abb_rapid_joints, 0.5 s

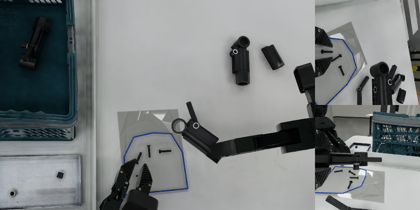R joints -39 -21 25 -50 -21 73 75, 411 -113 114, -8 90 -42, 10 -41 -91, 30. L joints -27 41 -84 -98 51 -1 38, 390 31 44, 74 -37 -56, -46 -89 -1, 16. Camera 295 193 846, 26 -25 -93, -6 -97 24
T_ROB_R: MoveAbsJ [-39.4,-20.9,25.0,-49.9,-21.3,73.2,75.1], vmax, fine, tool0;
T_ROB_R: g_MoveTo 29.9;
T_ROB_L: MoveAbsJ [-26.8,40.6,-84.0,-97.9,50.7,-0.9,38.4], vmax, fine, tool0;
T_ROB_L: g_MoveTo 15.9;

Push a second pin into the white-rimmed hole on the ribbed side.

T_ROB_R: MoveAbsJ [-39.5,-20.9,25.2,-49.6,-21.4,73.1,75.1], vmax, fine, tool0;
T_ROB_R: g_MoveTo 0.0;
T_ROB_L: MoveAbsJ [-26.8,38.5,-83.8,-93.7,50.4,-2.4,36.0], vmax, fine, tool0;
T_ROB_L: g_MoveTo 14.6;
